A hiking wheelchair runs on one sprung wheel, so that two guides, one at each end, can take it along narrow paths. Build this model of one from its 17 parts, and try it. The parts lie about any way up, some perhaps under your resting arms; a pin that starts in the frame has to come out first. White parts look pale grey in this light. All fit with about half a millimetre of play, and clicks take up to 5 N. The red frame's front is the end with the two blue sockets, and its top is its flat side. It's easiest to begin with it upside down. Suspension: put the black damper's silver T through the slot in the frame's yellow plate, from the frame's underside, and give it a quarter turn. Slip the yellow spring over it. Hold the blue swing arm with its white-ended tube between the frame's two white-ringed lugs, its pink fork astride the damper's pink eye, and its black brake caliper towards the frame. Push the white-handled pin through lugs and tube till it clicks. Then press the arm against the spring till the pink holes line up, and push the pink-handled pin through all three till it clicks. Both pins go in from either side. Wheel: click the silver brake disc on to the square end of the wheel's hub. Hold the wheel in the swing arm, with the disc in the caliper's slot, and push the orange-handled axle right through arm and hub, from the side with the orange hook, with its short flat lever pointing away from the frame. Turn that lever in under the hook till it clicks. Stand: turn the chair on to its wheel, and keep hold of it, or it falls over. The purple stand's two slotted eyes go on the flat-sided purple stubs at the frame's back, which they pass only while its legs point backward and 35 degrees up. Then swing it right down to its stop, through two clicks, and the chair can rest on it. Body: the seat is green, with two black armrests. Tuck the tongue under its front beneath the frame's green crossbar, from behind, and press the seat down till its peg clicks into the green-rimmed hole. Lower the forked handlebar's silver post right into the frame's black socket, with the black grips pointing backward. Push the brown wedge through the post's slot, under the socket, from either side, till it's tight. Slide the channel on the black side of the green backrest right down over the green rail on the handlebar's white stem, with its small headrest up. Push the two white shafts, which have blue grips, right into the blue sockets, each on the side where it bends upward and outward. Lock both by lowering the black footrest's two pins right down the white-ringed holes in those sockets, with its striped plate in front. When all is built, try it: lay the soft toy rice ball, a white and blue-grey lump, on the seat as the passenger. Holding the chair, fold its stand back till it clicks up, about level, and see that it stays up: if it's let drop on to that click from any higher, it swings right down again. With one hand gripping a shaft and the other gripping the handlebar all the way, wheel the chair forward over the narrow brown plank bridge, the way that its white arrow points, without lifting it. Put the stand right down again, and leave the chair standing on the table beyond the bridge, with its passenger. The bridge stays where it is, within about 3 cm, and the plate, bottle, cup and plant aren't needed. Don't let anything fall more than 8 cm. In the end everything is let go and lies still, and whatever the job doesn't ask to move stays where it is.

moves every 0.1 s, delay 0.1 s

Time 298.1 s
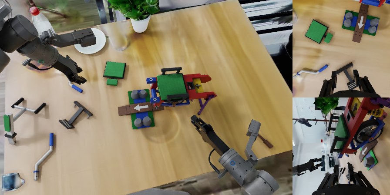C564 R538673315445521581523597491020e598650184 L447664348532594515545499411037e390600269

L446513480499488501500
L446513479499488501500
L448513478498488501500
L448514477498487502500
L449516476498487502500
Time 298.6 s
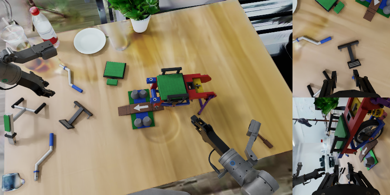C564 R538673315445521581523597491020e598650184 L420671339526594520564498423037e381600251

L450517474498486502500
L450518473498485502500
L451519470498484502500
L452520469498482502500
L455522468497479502500
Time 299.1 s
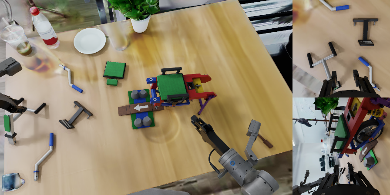C564 R538673315445521581523597491020e598650184 L397678329518595523580499441037e377599237

L456524466496475503500
L465524469496479503500
L473524473497484502500
L485522484498492501500e500493497
L492520491e500494503
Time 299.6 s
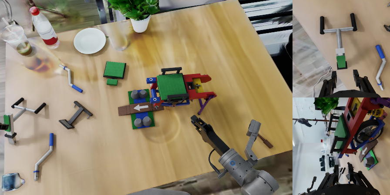C564 R538673315445521581523597491020e598650184 L376690315506597524597500475037e376596226

L498512495
L499504497
hold
hold
L500512502
L501523505
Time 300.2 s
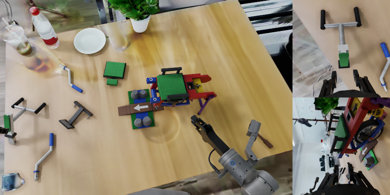C564 R538673315445521581523597491020e598650184 L375694313505597523597501476037e376595227

L502528504
L501528504
L500519501
L500510499
L499504500500499500462
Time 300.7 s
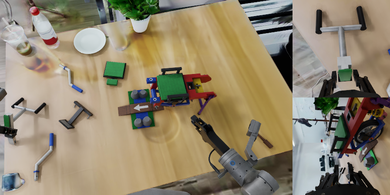C564 R538673315445521581523597491020e598650184 L376706316505597523597501476037e377598234

L500502499500500500462
L499501499500500501476
L499501499500500501480
L500501498500500500480
L500501498500500500480
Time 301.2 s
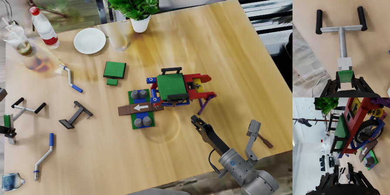C564 R538673315445521581523597491020e598650184 L376706316505597524597501476020e377598235

L499498498
L500495498
L499486499
L499478501
L499474503
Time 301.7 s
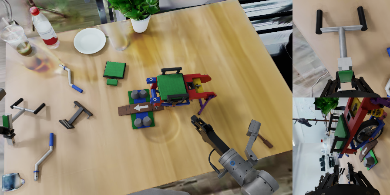C564 R538673315445521581523597491020e598650184 L376703315505597523597501476020e376598233

L499473502
L499483502
L499493502
hold
hold
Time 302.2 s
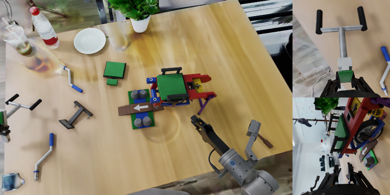C564 R538673315445521581523597491020e598650184 L376696316505597523597501476020e376596230

hold
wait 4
L506489500
L512479499
L530472506502507498490
L545471510504514496490
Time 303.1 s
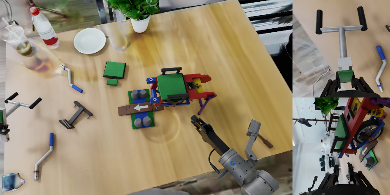C564 R538673315445521581523597491020e598650184 L380690315505597523597501475020e376596228

L553473513506517494490
L551476512506518494490
L552478513505517495490
L553479514505516495490
L555480515505515495490
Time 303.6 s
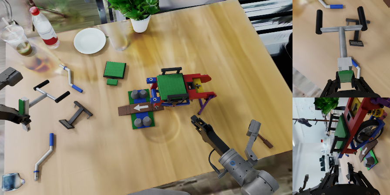C564 R538673315445521581523597491020e598650184 L406677320522594527585495447020e376596228

L554480515505514496490
L555480514504514496490
L555481514504513496490
L554482515504512496490
L555482514503512496490
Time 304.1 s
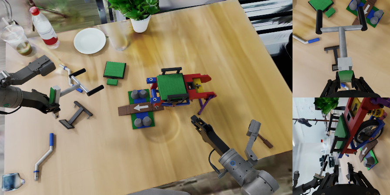C564 R538673315445521581523597491020e598650184 L433667327535590527569494428020e377599238

L556482514503512496490
L557482514504512496490
L556484514504511497490e513518537
L555485514503511497490e517519539
L557488512502512495490
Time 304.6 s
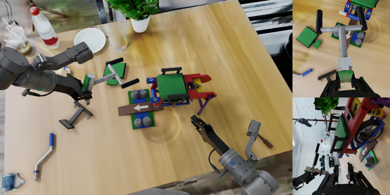C564 R538673315445521581523597491020e598650184 L461658333545586524553496415020e383604256

L556488513503511496490
L557488514503511496490
L557490514503512497490
L556491514503512497490
L557493513503511496490
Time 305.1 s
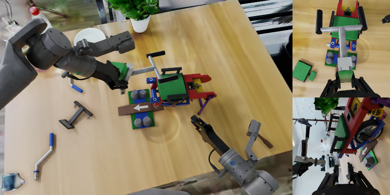C564 R538673315445521581523597491020e598650184 L490653339555582518534498406020e396608275

L557496514503511496490
L557499513503512496490
L556503513502508498490
L555507513501505499490
L551510511
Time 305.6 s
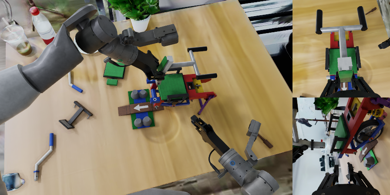C564 R538673315445521581523597491020e598650184 L519652345562577512517501402020e415609290

L544512509
L535514507
L528515505
L524516504
L524517503
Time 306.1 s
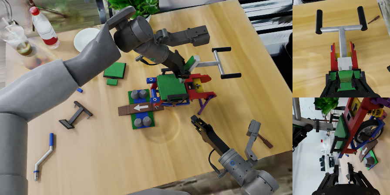C564 R538673315445521581523597491020e598650184 L538658349563577511516502401020e432611296

L521518502
L517517502
L512514501
L510510500
L506506500
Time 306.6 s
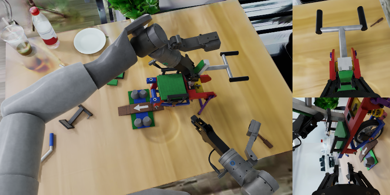C564 R538673315445521581523597491020e598650184 L546665351563577511516501401020e440614297

L503503499
L501502499
L501501499
hold
L502501499
L502501499
L501501499
L501501499
L502501499
L502501499
L501501499
L502501499
L501504498
L501506498
L501505498
L500503499
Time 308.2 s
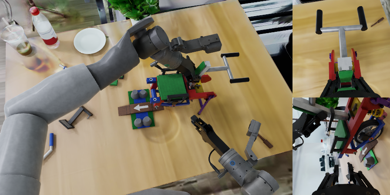C564 R538673315445521581523597491020e598650184 L547667351563577511516501401020e441615297

hold
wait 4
L501502500
L500504500
L500506500
L500506500
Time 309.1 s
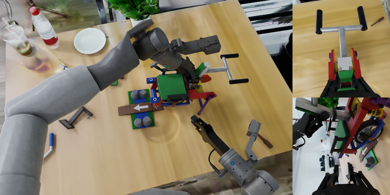C564 R538673315445521581523597491020e598650184 L547668350563577511515501401020e441616297

L500504500
L499504500
hold
hold
hold
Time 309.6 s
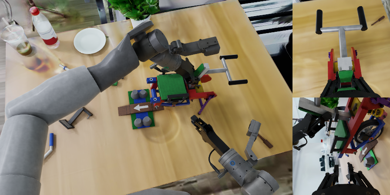C564 R538673315445521581523597491020e598650184 L546669350563577511516501401020e441616296

L500505500
L499510500
L499513500
L499512500
L499508500
L500506500
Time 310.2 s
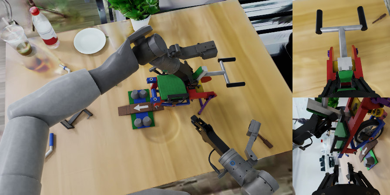C564 R538673315445521581523597491020e598650184 L546674350563577511515501401020e441618296

L500506500
L500507500
L500506500
L500504500
L500504500
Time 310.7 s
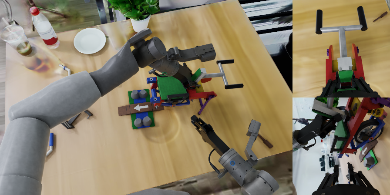C564 R538673315445521581523597491020e598650184 L546677350563577511516501401020e441619296

L500504500
L500504500
L500502500
hold
hold
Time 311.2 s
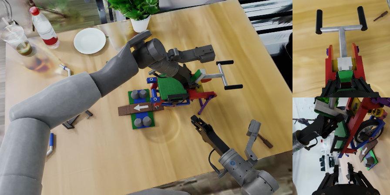C564 R538673315445521581523597491020e599649184 L546678350563577511515501401020e441620295

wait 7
R508500496502498496509
R516500493505495491509
R534505489509492483506
R548511486511490477500
R555518485510491477500
R556520485509491480500
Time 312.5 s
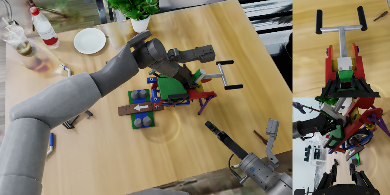C564 R552675310441525577548587509028e609639183 L546678350563577511515501401020e441620295

R557523486507493482500
R557523487507494482500e510481498
R556523488507493483500e507488500
R557523490507494484500
R557524491508494484500
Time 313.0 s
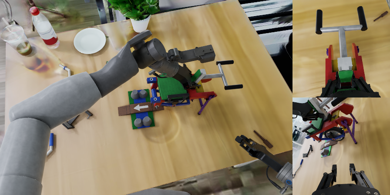C564 R580685302439533572571564530028e617627183 L546678350563577511515501401020e441620295

R555525490508493484500
R555527492507493484500
R554527493508493483500
R554528495509493481500e500513517
R553529496510492480500e498517520
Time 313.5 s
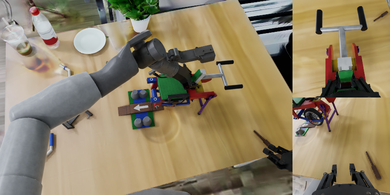C564 R607698296441542568580533549028e621626189 L546678350563577511515501401020e441620295

R543524500511492481500
R534521501510492482500
R521515503507495488500
R511511504504497493500
R504506503502499497500
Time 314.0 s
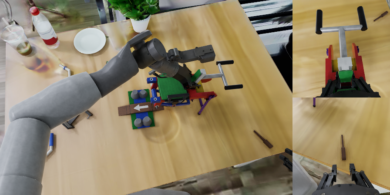C564 R625709295446550567578500563028e621632197 L546678350563577511515501401020e441620295

R501502501
hold
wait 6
R493506508
R487512515
R483513519
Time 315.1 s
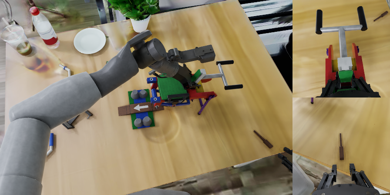C564 R624712297446550568578498563028e620635199 L546678350563577511515501401020e441620295

R484512520
R489507514
R494503508
R499501503500500499472
R499500501500500500472
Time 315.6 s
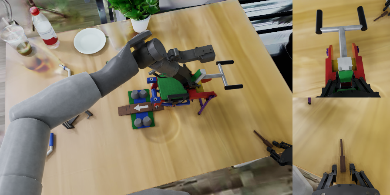C564 R619716303446550568578498563028e617639204 L546678350563577511515501401020e441620295

R499500500500499500484
R499500500500499500490
R499500500500500500490
R499500500500500500490
R499497500
